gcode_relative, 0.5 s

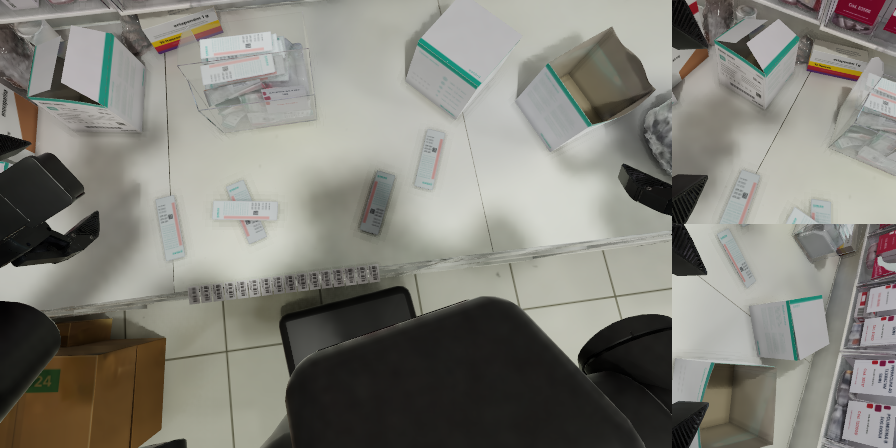R 272 -442 201, 76 31 -57, 38 -92 1, 103. L 390 347 230, 60 -2 -80, -76 -32 -56, 103. Camera 165 28 695, 18 -4 -98, -22 -97 0

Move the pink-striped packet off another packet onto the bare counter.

T2 G91 G1 X0.6 Y-0.5 Z-0.3 A0.7 B0.0 C-0.3 S103.0
